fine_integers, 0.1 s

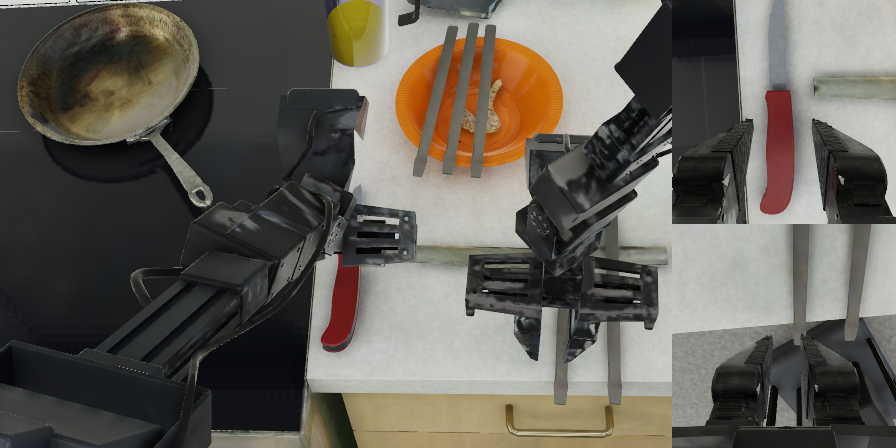R 299 -230 49, -1 1 -100, -55 -84 0, 20. L 467 -112 55, 38 -22 -90, -50 -86 0, 41. Camera -12 0 854, 54 -12 -84, -40 -91 -13
29864,-22991,4867,-30024,8972,146,2031,46716,-11220,5530,28496,-7696,6658,4135

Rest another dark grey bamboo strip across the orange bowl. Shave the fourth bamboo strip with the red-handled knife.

27608,-22728,3183,-30163,8862,450,2051,46879,-10724,4586,28575,-7649,6572,4094
